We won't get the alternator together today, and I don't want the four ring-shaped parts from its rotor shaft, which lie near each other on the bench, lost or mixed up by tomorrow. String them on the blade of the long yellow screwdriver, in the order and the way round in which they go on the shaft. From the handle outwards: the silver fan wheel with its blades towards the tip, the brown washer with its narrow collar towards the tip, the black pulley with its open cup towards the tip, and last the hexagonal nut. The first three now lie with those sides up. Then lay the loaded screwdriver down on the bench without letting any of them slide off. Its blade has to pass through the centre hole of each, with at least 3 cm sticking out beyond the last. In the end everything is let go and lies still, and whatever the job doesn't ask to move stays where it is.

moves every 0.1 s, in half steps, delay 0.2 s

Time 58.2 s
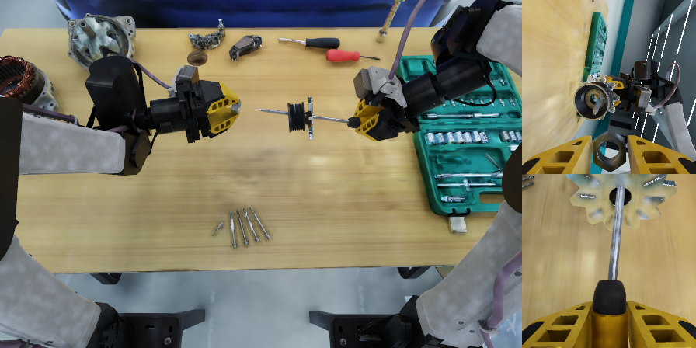C567 R546614322429571497499503600022 L492609329594514532504405530024

L521520480489512499490
L518518480489510499490
L514514483492508498490
L513512485492508498490
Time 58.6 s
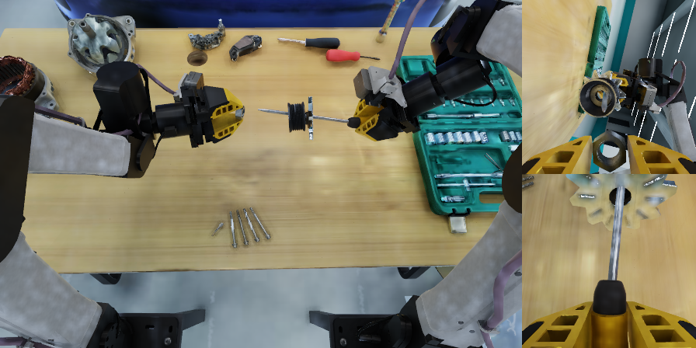C567 R546614322429571497499503600022 L493610328594514530504405532024

L512510486494508499490
L513510489494508499490
L513510489494508499490
L513510489494508499490
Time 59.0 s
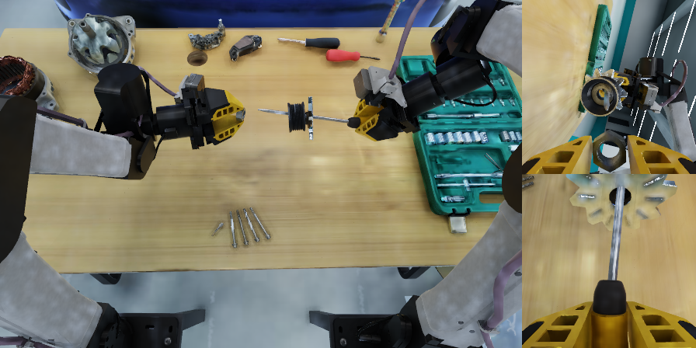C567 R546614322429571497499503600022 L493611327594514530504405532024

L513510489494508499490
L513510489494508499490
L513510489494508499490
L510506490494506499490
L506502494496504500490
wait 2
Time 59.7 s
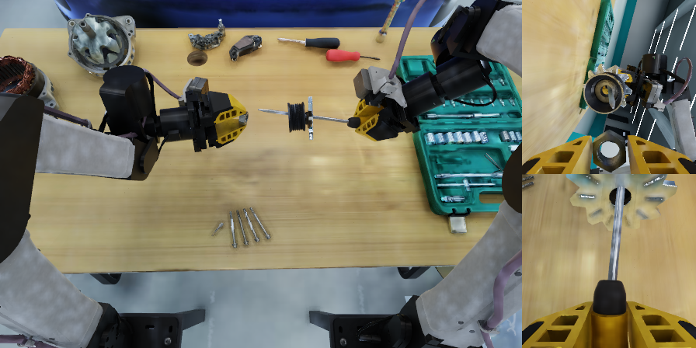C567 R546614322429571497499503600022 L494612326595515527505406534024

L502496501
L502496501
L502494501
L502496501
L502494501
L502494501
L502494501
L502494501
R500498500 L507494525510486503490
R501494503 L513494546517472510490
R502494501 L520498550516468512490
